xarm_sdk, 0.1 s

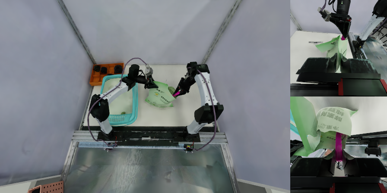R 258 -204 257, 3 40 -92, -47 -80 -36, 20. L 312 -66 280, -12 -98 -13, -98 10 16, 10. Camera -162 -7 970, 49 3 -87, 2 -100 -3
right.set_servo_cartesian([257.6, -204.3, 257.2, -158.6, 9.6, -26.9])
right.set_gripper_position(193)
left.set_servo_cartesian([311.9, -65.6, 279.9, 130.3, -78.1, -46.5])
left.set_gripper_position(100)

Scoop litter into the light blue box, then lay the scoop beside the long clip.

right.set_servo_cartesian([256.7, -204.6, 255.3, -158.5, 10.0, -27.2])
right.set_gripper_position(0)
left.set_servo_cartesian([316.5, -69.7, 278.1, 139.2, -78.9, -54.2])
left.set_gripper_position(4)
